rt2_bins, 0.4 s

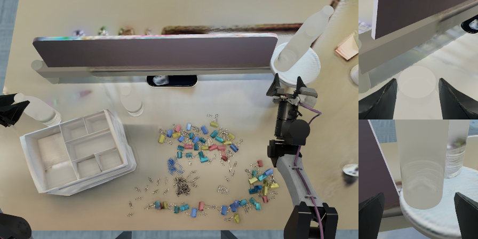R 647 -367 233, 96 -16 21, -16 -99 -1, 70. L 579 500 222, 77 -63 -5, -62 -77 13, 40. Camera 316 -3 1002, 24 -1 -97, 0 -100 1

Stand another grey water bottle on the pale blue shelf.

0 121 133 130 126 129 134 53 126 126 142 129 126 128 185
